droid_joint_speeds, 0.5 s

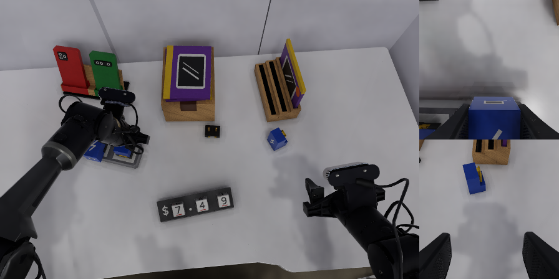R joints 5 48 -35 0 36 -2, 248 -275 163, 69 9 -72, 12 -99 0, 60. L joints -23 112 -87 3 53 -9, 418 145 54, 25 -7 -97, -29 -96 0, 36. Camera 100 -34 799, 37 -3 -93, -7 -100 0

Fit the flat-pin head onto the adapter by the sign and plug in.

[0.00, 0.00, 0.00, 0.00, 0.00, 0.00, 0.39, 0.00, -0.01, -0.01, 0.01, 0.00, -0.01, 0.42]
